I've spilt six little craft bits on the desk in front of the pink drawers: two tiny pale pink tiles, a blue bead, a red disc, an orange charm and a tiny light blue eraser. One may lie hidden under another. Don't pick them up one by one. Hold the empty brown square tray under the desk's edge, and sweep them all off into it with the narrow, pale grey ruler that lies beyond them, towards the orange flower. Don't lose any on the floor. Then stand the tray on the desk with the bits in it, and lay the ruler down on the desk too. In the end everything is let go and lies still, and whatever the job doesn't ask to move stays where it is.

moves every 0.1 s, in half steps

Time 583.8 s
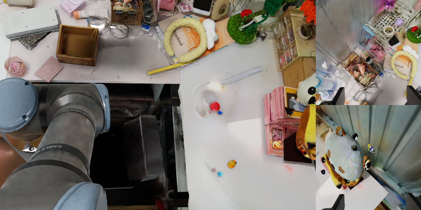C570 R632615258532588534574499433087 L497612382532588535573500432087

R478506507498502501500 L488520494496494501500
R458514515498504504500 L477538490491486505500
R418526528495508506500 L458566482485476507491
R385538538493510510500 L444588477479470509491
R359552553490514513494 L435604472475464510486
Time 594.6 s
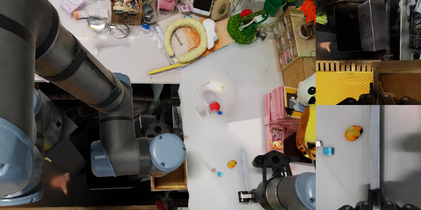C570 R594711254500600500600500505012 L527730276500600500600500504006

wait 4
R498508501
R498518501
R498522501
R497526500497500500490
R494522499
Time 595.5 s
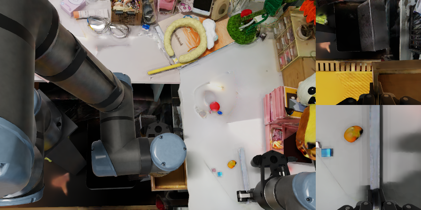C570 R594713254500600500600500504012 L527730276500600500600500504006

R490518497
R478514497
R466508496
R451506495
R438504495
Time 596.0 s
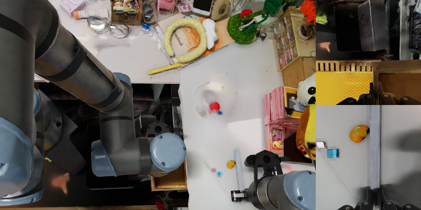C570 R590715254500600499600500504012 L527730276500600500600500504006

R430502494
R424502493
R421500493498500501490
R420500494
R420500494
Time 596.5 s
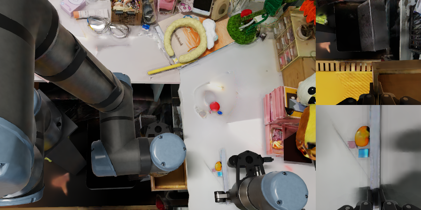C570 R579715254500600499600500504012 L527730276500600500600500504006

R420502494
R420502494
R420502494
R420502494
R420502494
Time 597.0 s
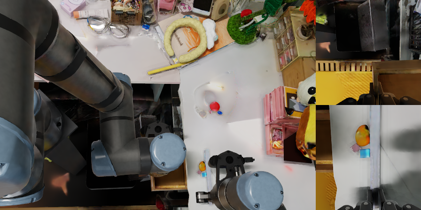C570 R566715253500600498600500504012 L527730276500600500600500504006

R420502494497500500490
R420500494
R424500493
R427500493
R464484503
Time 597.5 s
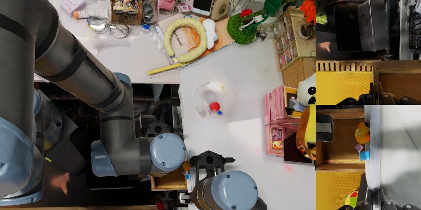C570 R555715252500600497600500504012 L527730276500600500600500504006

R500468513
R542468554 L499500521
R575472591 L499500541
R598482624 L497500575
R611490647 L497500604
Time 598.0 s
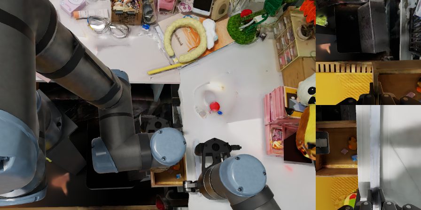C570 R560711261500600497600500504012 L527730280500600500600500504006

R619498661 L495500625
R623500666 L495500638
R623502666 L494500646
R620504662 L494500649
R605504639 L492500647
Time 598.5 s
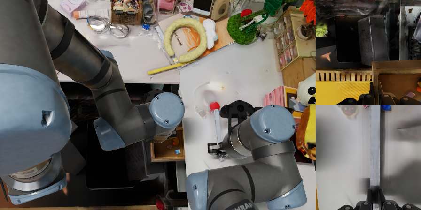C570 R577710286500600497600500504012 L527730300500600500600500504006

R586504615 L493500645
R561502579 L494500623
R538502549 L494500603
R522500526 L497500571
R511500511 L497500545
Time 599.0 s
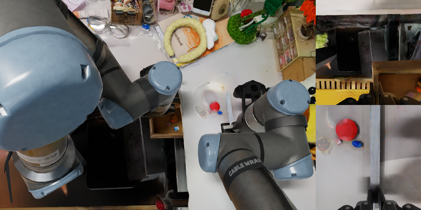C570 R586711298500600497600500504012 L526730317500600500600500504006

R506500505 L498500524
L500500513
L499500506
L500500503
L500500503
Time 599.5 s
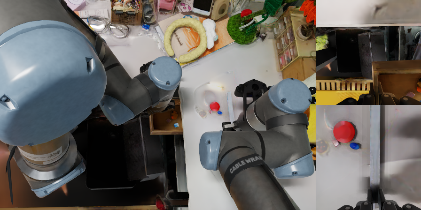C570 R587711298500600497600500504012 L526730319500600500600500504006

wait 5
R499508498
R499518498
R497522500
R497526500
R494522499
R490518500
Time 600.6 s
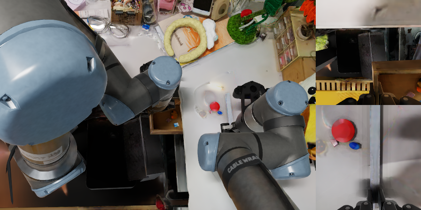C570 R586713298500600497600500504012 L526730320500600500600500504006

R479514499
R466510498
R450506498
R438504498497500500490
R429502497
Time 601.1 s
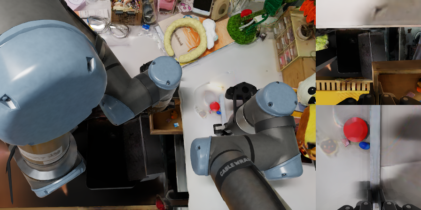C570 R581715298500600497600500504012 L526730320500600500600500504006

R424500496
R421500496
R421500496
R419500497
R419500497
